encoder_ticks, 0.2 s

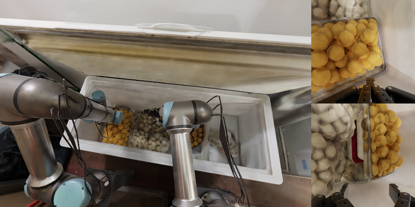R joints 102 -5 89 -193 -36 18, 520 171 326, 1 84 -55, -6 55 83, 77. L joints 86 -47 126 -151 -80 -82, 383 451 440, -31 20 -93, -92 19 34, 1. Camera 182 -47 1456, 36 12 -92, 15 -99 -7
3204,1994,3065,-145,1642,2253,77,3030,1517,3485,331,1139,1110,1

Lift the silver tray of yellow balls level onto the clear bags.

3226,2022,3017,-156,1644,2289,78,3048,1551,3468,321,1141,1103,0
